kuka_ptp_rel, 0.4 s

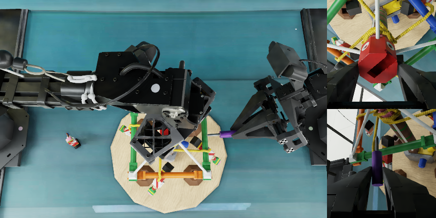R joints -8 -34 52 64 30 -41, -46 -134 233, -33 80 -50, 86 4 -50, 12. L joints -6 26 -40 0 104 -143, -53 -6 258, 0 0 -100, 71 -71 0, 42. Camera -160 12 775, 28 -1 -96, 0 -100 1

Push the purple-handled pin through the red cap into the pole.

R: PTP_REL {A1 1.87, A2 3.12, A3 -2.13, A4 0.02, A5 -2.51, A6 1.61}
R: GRIP(0.0)
L: GRIP(31.5)
